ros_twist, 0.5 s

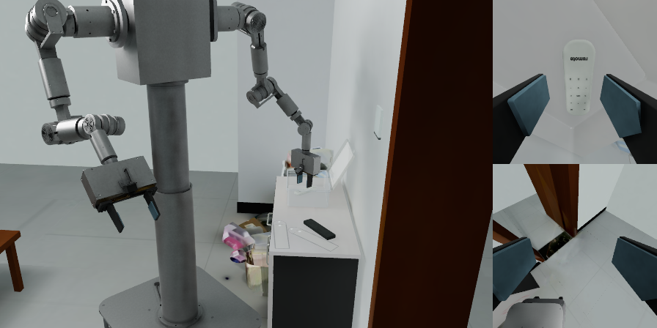R 545 -388 379, 75 2 -66, 1 -100 -1, 82. L 104 657 55, 0 0 -100, -100 5 0, 55. Base. Camera 1403 -767 845, -73 60 -34, 63 77 0

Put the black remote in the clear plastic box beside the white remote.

right_twist: {linear: {x: 0.000, y: 0.000, z: 0.000}, angular: {x: 0.00, y: 0.00, z: 0.00}}
right_gripper: {position: 0.082}
left_twist: {linear: {x: -0.001, y: -0.002, z: 0.054}, angular: {x: 0.00, y: 0.00, z: 0.00}}
left_gripper: {position: 0.056}
cmd_vel: {linear: {x: 0.000, y: 0.000}, angular: {z: 0.000}}
